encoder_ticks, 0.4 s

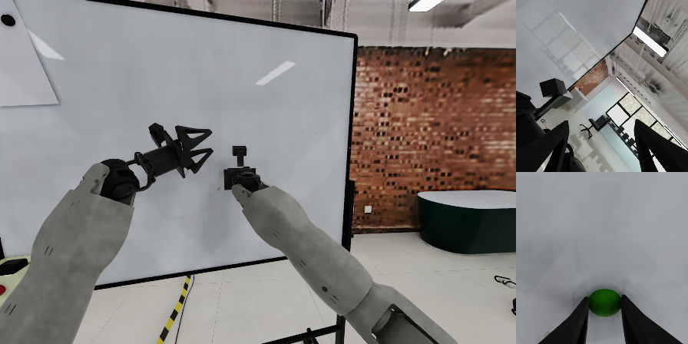R joints -68 -3 44 77 -51 -34 -38, 826 136 1212, 97 25 0, 25 -97 0, 30. L joints 47 32 -5 -106 128 38 -23, 637 186 1329, 57 -75 34, -66 -16 73, 60. Torso joints -485. Base. Camera 135 59 1333, 99 0 -16, 0 -100 0
1279,2019,2550,2921,1464,1667,1614,30,2586,2410,1995,843,3505,2477,1791,60,-485,0,0,2048

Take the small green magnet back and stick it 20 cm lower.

1279,2019,2551,2920,1466,1668,1613,61,2586,2410,1995,843,3505,2477,1791,61,-485,0,0,2048
